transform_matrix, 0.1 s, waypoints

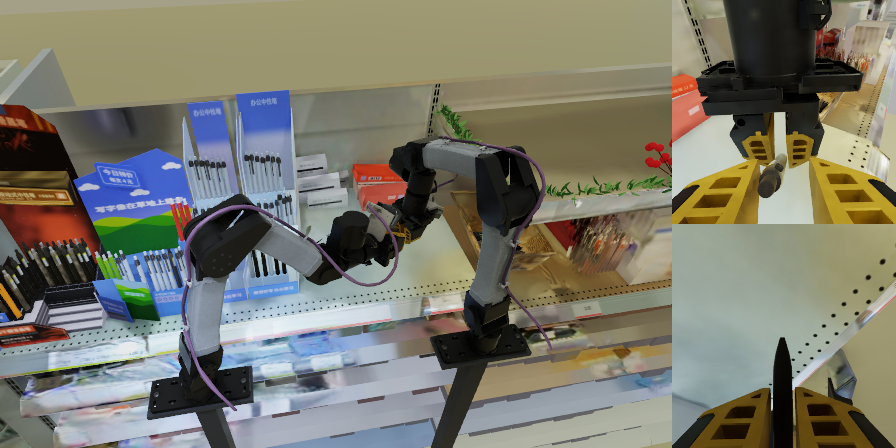R 263 -202 252, -11 15 -98, -84 -54 1, 10. L 231 -160 302, 53 -82 -21, -84 -54 -1, 25. Camera -507 117 1004, 74 -13 -66, -18 -98 0
right matrix: 0.525 -0.844 -0.109 0.263 -0.830 -0.536 0.154 -0.202 -0.189 0.010 -0.982 0.252; gripper: 0.010
left matrix: 0.107 -0.839 0.533 0.231 -0.178 -0.544 -0.820 -0.160 0.978 -0.007 -0.207 0.302; gripper: 0.025

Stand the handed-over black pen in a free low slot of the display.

right matrix: 0.524 -0.844 -0.109 0.263 -0.831 -0.536 0.152 -0.203 -0.186 0.011 -0.982 0.251; gripper: 0.005
left matrix: 0.143 -0.844 0.517 0.240 -0.226 -0.537 -0.813 -0.166 0.964 0.000 -0.267 0.305; gripper: 0.020
